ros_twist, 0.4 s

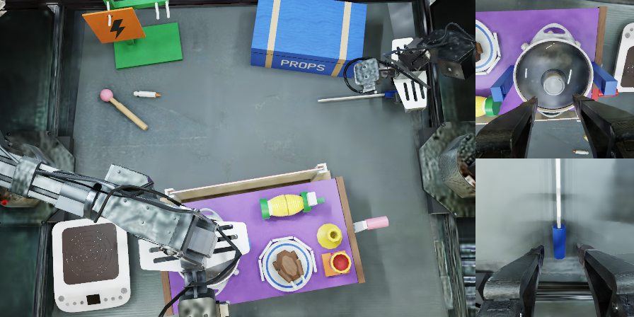R 183 -342 24, 0 -3 -100, 100 7 0, 35. L -157 74 234, -12 -2 -99, -14 99 0, 39. Camera -163 12 949, 21 1 -98, -2 -100 -1

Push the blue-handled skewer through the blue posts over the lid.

right_twist: {linear: {x: 0.000, y: -0.002, z: -0.024}, angular: {x: 0.00, y: 0.00, z: 0.00}}
right_gripper: {position: 0.036}
left_twist: {linear: {x: 0.000, y: 0.000, z: 0.000}, angular: {x: 0.00, y: 0.00, z: 0.00}}
left_gripper: {position: 0.040}
